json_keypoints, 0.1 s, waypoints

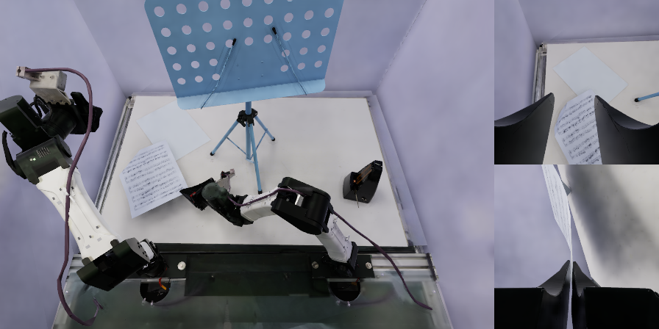R 240 222 86, 62 71 -35, -30 -20 -93, 2. L 319 414 425, 97 -8 -23, -7 -100 2, 45. Camera -165 2 957, 51 0 -86, 0 -100 0
{"right": {"points": [166.4, 137.2, 128.1, 243.7, 224.1, 96.3, 237.1, 219.8, 76.1]}, "left": {"points": [202.6, 423.4, 453.0, 316.7, 381.9, 426.0, 321.4, 446.8, 424.8]}}

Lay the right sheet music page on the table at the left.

{"right": {"points": [153.4, 137.5, 112.7, 233.2, 223.5, 85.7, 227.6, 220.4, 66.7]}, "left": {"points": [202.7, 423.5, 452.8, 316.9, 381.9, 426.4, 321.7, 447.1, 425.5]}}
